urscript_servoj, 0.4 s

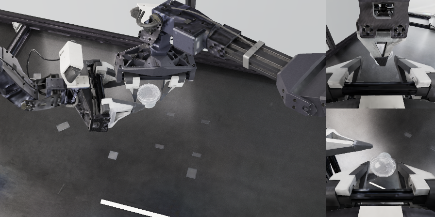R joints -27 33 -25 8 77 38, 203 33 112, -10 14 -99, 42 -89 -17, 49. L joints 25 10 54 -3 -51 1, 196 57 117, 44 -87 -22, -89 -45 1, 60. Camera -406 -168 924, 58 16 -80, 27 -96 0
servoj([-0.4698, 0.5743, -0.4438, 0.1479, 1.3417, 0.6548]) # right
rq_move(48) # right
servoj([0.4305, 0.1818, 0.9373, -0.0460, -0.8917, 0.0185]) # left
rq_move(0) # left

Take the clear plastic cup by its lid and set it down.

rq_move(57) # right
servoj([0.4209, 0.2306, 0.8759, -0.0460, -0.8841, 0.0204]) # left
